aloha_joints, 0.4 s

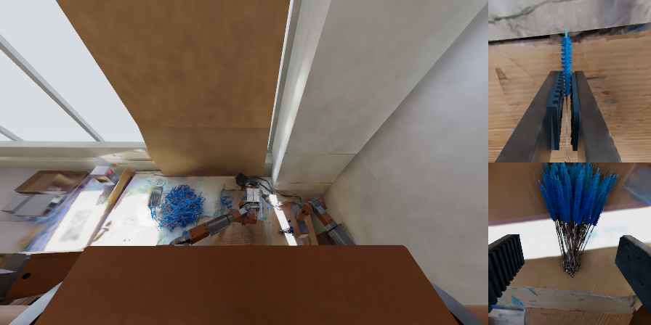R joints 109 -72 -118 -78 25 88 107, 321 -294 77, 0 0 -100, -100 -10 0, 70. L joints -102 -112 144 -49 3 74 -50, 357 7 47, 0 0 -100, -13 -99 0, 5. Torso joints 425. Base. Camera 60 0 985, 66 0 -75, 0 -100 -1
[-1.781, -1.960, 2.515, -0.850, 0.049, 1.284, -0.877, 0.06, 1.907, -1.251, -2.065, -1.368, 0.429, 1.538, 1.861, 0.80, 0.425, 0.000, 0.000, 0.000]

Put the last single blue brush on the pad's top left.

[-1.767, -1.954, 2.495, -0.879, 0.054, 1.287, -0.838, 0.00, 1.907, -1.251, -2.065, -1.368, 0.429, 1.538, 1.861, 0.79, 0.425, 0.000, 0.000, 0.001]
